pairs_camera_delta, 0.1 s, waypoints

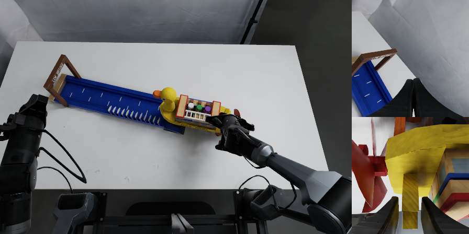R 190 2 796, 10 -28 95, -98 -20 5, 23. L -360 -43 545, -23 -74 63, 66 -60 -46, 0. Camera 851, 2 -38 -92

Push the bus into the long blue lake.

R: position x=-3 y=+2 z=-14 rotation rx=+0.0 ry=+0.4 rz=+0.1 grip=-1 | L: position x=+0 y=+0 z=+0 rotation rx=-0.3 ry=-0.1 rz=+0.0 grip=+1
